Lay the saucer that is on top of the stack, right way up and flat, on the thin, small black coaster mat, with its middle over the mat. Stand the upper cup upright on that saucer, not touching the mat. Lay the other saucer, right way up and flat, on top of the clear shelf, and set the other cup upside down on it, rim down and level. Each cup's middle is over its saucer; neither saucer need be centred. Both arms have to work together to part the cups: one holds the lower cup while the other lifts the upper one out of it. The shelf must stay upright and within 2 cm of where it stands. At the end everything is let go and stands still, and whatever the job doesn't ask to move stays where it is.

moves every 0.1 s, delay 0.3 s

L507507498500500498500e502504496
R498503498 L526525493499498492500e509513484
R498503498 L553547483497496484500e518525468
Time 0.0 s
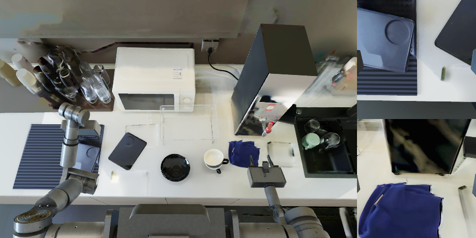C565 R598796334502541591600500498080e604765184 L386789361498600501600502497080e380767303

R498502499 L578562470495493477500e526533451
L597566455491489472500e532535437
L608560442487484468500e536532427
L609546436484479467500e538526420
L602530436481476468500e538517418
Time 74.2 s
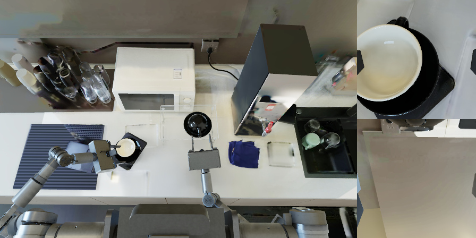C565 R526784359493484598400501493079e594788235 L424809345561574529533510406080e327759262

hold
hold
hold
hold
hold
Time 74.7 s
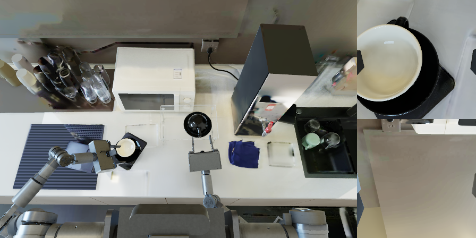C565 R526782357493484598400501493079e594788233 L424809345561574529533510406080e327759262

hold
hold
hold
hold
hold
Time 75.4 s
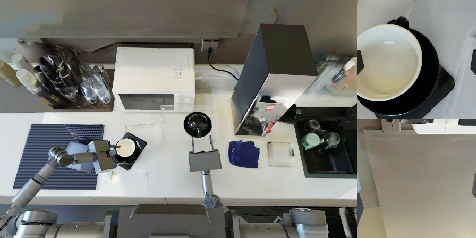C565 R526782357493484598400501493079e594788233 L424809345561574529533510406080e327759262

done
